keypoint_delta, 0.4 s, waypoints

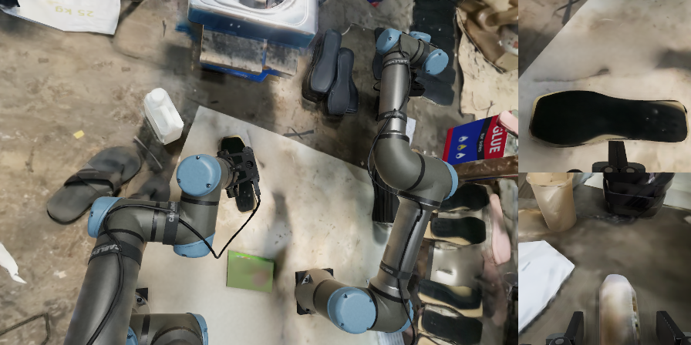R 836 931 365, 9 68 -72, -99 0 -13, 64. L 190 808 104, 45 88 12, 26 0 -96, 0. Camera 955, 31 94 13, 95 -31 0

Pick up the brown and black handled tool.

R502510494496500499504500501 L500500500499500504501500496
